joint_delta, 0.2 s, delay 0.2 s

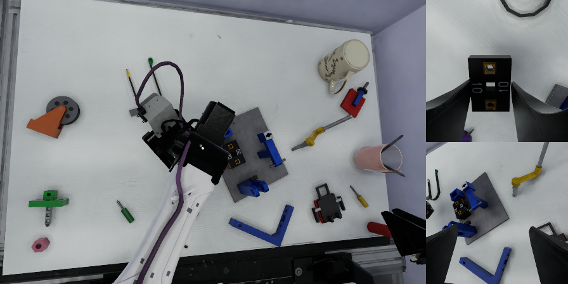R joints -33 33 53 -51 -40 12, 198 -297 267, 91 18 -38, -3 -86 -50, 82. L joints -30 112 90 -59 -29 -70, 366 160 77, 35 36 -86, 68 -73 -3, 46. Camera 297 199 700, 12 -23 -97, -2 -97 23

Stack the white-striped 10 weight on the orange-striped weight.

L418563656425497495455
